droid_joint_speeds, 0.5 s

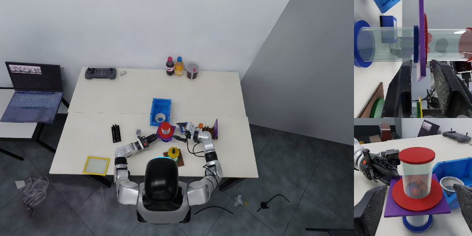R joints -40 -37 15 18 34 10 60, 355 -52 146, 31 94 -14, 95 -32 -2, 74. L joints -35 25 4 37 -90 67 -23, 342 58 89, 51 -86 -1, 1 -1 100, 21. Camera -102 -35 1129, 48 -2 -88, 0 -100 2

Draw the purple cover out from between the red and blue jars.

[-0.09, 0.17, 0.08, 0.07, -0.09, 0.00, -0.12, 0.10, 0.00, 0.00, 0.00, 0.00, 0.00, 0.00, 0.00, 0.73]
